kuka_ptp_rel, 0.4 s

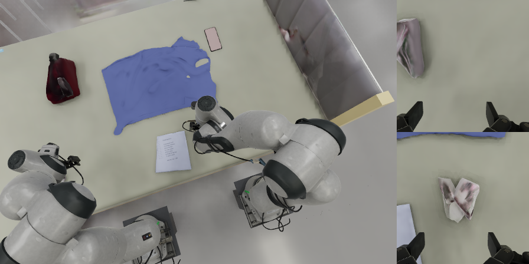R joints 6 0 18 -154 0 154 38, 375 -132 97, 0 0 -100, -26 -97 0, 89. L joints 3 9 29 -143 -9 150 17, 388 560 97, 0 -1 -100, 40 -92 1, 89. Camera 76 3 1226, 25 -9 -96, -32 -95 0

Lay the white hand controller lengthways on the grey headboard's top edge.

R: PTP_REL {A1 -0.11, A2 0.08, A3 0.12, A4 0.06, A5 -0.05, A6 -0.03, A7 0.17}
L: PTP_REL {A1 3.57, A2 3.19, A3 -0.44, A4 3.98, A5 -2.29, A6 -1.25, A7 2.96}
L: GRIP(88.7)
